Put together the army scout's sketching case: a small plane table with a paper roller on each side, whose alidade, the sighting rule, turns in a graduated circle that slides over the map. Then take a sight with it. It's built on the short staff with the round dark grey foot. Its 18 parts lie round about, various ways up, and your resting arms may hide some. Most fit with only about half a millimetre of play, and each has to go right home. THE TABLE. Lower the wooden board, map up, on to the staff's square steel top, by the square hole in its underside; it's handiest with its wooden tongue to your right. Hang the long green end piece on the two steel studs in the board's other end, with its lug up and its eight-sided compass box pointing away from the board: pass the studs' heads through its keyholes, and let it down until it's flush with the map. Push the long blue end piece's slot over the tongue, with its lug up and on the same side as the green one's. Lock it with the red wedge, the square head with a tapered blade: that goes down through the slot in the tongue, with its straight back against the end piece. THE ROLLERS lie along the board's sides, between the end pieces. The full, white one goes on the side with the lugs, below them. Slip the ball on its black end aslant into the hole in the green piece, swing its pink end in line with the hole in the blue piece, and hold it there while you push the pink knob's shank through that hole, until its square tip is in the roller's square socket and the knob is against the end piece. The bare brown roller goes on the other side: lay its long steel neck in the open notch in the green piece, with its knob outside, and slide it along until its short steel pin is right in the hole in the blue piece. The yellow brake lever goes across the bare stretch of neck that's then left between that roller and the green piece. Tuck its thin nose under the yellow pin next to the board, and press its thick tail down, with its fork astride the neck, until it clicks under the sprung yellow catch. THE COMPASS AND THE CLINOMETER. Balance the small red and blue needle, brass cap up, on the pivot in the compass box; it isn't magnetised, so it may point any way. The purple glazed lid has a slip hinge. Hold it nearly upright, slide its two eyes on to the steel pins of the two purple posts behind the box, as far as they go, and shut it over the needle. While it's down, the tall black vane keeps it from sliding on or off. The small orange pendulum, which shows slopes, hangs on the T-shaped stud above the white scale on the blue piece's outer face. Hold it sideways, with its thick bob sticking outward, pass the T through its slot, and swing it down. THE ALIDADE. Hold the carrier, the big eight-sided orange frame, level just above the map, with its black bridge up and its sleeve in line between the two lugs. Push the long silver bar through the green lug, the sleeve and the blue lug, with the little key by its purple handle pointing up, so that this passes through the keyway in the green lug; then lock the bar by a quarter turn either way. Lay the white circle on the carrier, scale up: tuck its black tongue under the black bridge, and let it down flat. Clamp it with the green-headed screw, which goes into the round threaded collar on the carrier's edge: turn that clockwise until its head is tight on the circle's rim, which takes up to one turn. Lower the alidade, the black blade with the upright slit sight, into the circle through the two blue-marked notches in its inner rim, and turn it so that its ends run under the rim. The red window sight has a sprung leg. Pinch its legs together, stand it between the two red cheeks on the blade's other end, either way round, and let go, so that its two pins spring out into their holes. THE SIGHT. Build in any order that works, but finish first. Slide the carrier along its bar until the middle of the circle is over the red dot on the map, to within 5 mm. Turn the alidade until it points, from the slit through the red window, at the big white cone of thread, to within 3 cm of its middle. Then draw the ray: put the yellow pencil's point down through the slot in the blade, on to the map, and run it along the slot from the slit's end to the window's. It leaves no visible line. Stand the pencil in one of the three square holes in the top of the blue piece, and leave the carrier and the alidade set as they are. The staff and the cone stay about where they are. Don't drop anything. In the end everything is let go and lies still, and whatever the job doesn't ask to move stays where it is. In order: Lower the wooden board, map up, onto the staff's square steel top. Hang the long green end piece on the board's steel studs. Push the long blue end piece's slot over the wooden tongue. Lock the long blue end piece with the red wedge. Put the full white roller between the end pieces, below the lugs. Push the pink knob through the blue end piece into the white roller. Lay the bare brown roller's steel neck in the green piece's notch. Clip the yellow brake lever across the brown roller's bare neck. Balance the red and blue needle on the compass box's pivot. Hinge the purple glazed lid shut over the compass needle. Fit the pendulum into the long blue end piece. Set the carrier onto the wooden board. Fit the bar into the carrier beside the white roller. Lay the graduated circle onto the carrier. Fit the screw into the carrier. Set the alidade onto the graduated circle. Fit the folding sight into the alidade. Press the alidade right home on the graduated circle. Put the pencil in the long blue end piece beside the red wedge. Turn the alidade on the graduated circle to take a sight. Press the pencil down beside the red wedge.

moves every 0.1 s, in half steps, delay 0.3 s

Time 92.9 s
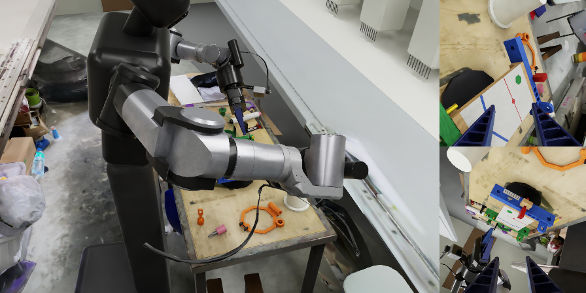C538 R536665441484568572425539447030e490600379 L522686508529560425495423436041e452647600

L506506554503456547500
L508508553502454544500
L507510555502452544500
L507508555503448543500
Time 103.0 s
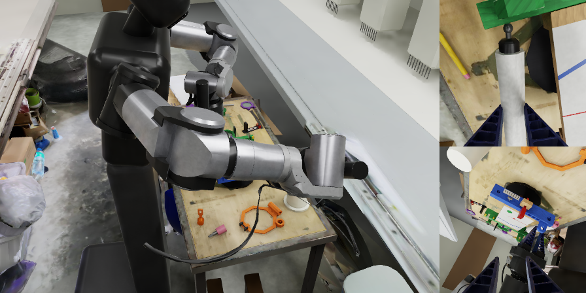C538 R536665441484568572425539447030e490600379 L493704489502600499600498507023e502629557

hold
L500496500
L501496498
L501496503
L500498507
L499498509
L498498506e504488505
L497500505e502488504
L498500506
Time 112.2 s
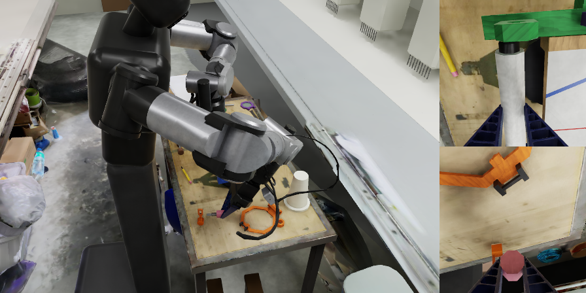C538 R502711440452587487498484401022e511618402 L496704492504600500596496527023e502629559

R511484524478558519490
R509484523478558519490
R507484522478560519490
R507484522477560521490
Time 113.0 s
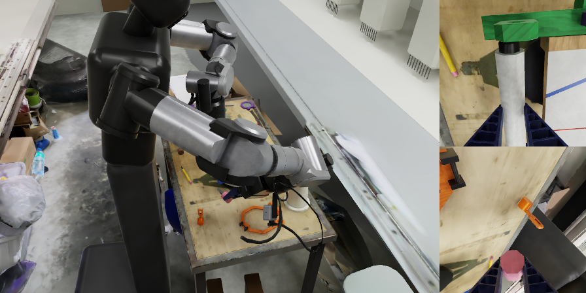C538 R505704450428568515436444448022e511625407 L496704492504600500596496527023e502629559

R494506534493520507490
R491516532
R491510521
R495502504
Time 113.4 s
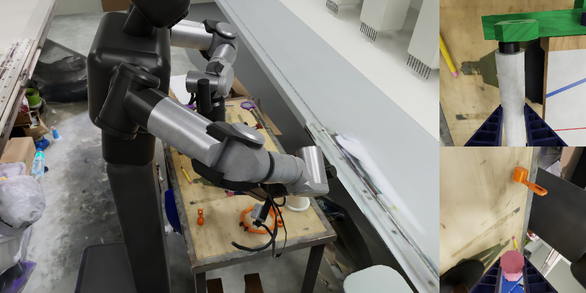C538 R506703456429563531430431481022e509625404 L496704492504600500596496527023e502629559

hold
hold
hold
R500498500499498502490 L498498499497498501490
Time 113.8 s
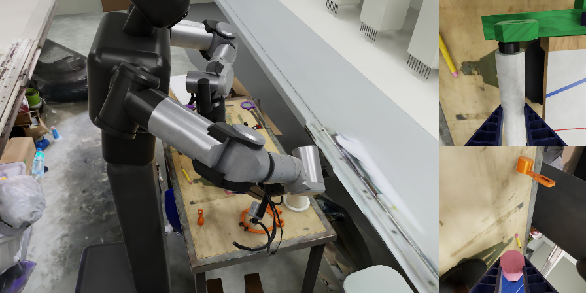C538 R505705459429563531430431480022e510626405 L496704492504600500596496527023e502629559

R500496500499496502490 L499498497493498500490
R501498506
R501498510
R500498512
R499498509
R499498509
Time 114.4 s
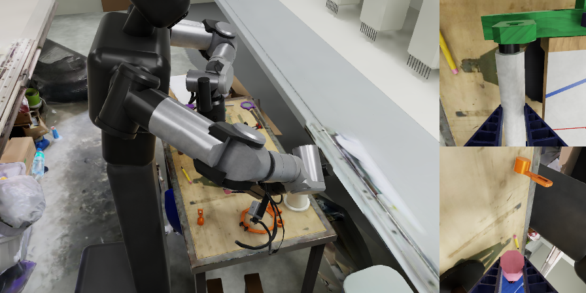C538 R504704459428562530431430479022e510627406 L497704492504600498596497528023e502629561

R497498512
R496498514
R496498509
R497498508
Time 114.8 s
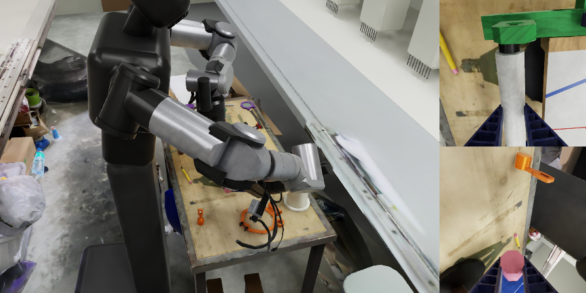C538 R504704461428563530431430480022e510627406 L496704492504600497596497528023e502629561

R499498509
R498498511
R498498511
R497498508
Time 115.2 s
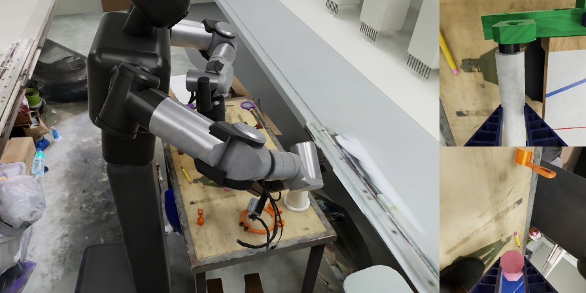C538 R504704462428563530431431480022e510627407 L496704492504600497596497528023e502629561

R497498508
R496498509
R498498511
R498498511
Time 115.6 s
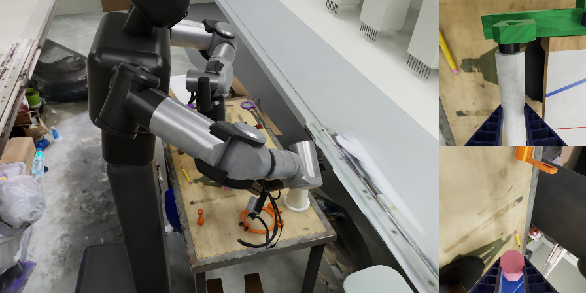C538 R503704463428563530431431480022e511627407 L496704492504600497596497528023e502629561

R497496512
R496496514
R496496514
R498496511
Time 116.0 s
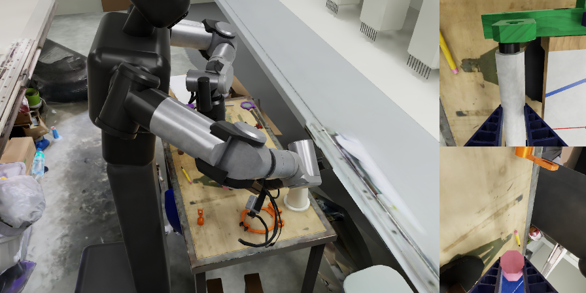C538 R503705465428563530431431480022e511627407 L497704492504600497596497528023e502629561

R498496506
R499496504
R499496504
R499496504
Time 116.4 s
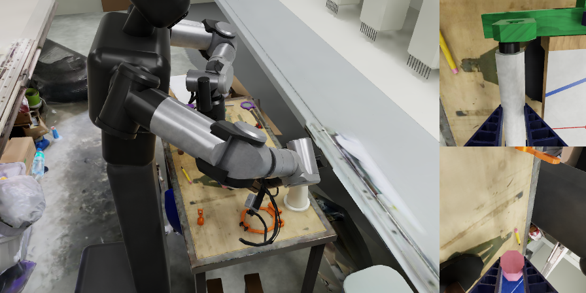C538 R503705466428563530431431480022e511627408 L497704492504600497596497528023e502629561

R499496504
R499496504
R499498504
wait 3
R501498503500500500515 L500500500500500500514
R501498503500500500515 L500500500500500500508
R499498502500500500512 L500500500500500500505
hold
hold
R504502498
R504502498
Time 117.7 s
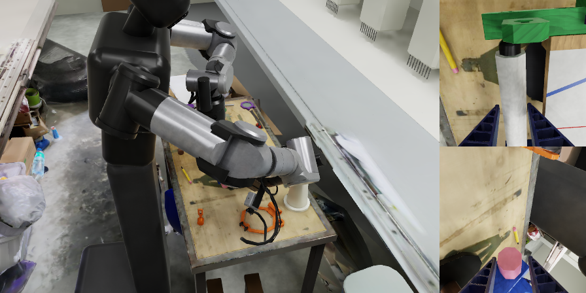C538 R502704467428562529431430479035e511627408 L496704492504600497596497528031e502629561

R504502498
R502502497
R509496494 L500484500
R515490491 L497470501
R528482490 L501456498
R535476487 L502450501
R535476487 L503468499
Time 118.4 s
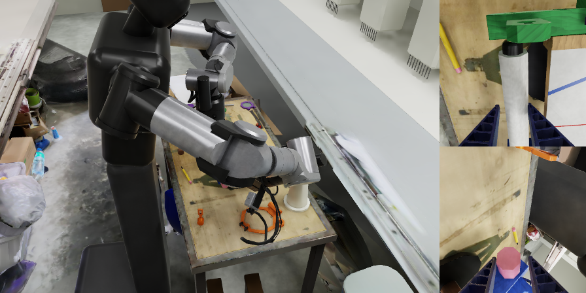C538 R503703466427562529432430479035e511627408 L496702492504600497596497528031e502628561

R532478487 L503490499
R519488493 Le504486498
R508498498 Le504486498
L503498502
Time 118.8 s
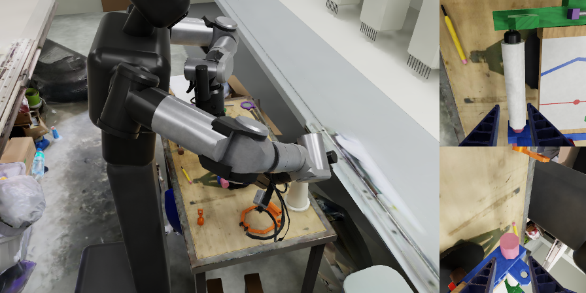C538 R509698464428562529432430479035e512625410 L496695492504600497596497528031e503624561

hold
hold
hold
hold
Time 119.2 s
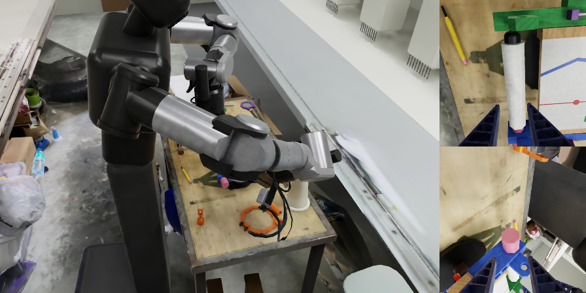C538 R510697463428563530431430479035e512623409 L496695492504600497596497528031e503623563

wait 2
R512480486503508495500 L491486513491504506507
R525460473507516490500 L483474527481510511507
R535442461512524486500 L477462540470512516500
R536434456514528483500 L468454546464514519500
R539430451515530481500 L468458556460510517500
R538428453516528482500 L462466561459508516500
R537432455514528483500 L459482571456502509500
